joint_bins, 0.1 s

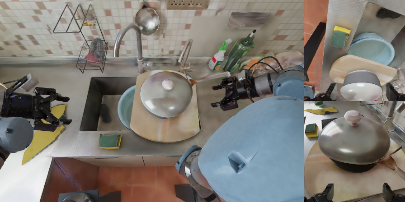R joints 37 -98 126 -92 -55 50, 398 -333 171, 24 63 -74, 93 -36 0, 86. L joints 92 -113 133 -121 -133 75, 340 245 261, 17 -68 -71, 97 24 0, 88. Camera 86 -21 748, 48 -6 -88, -9 -100 1

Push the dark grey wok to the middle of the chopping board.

127 128 126 131 127 126 248 128 128 128 128 128 128 255
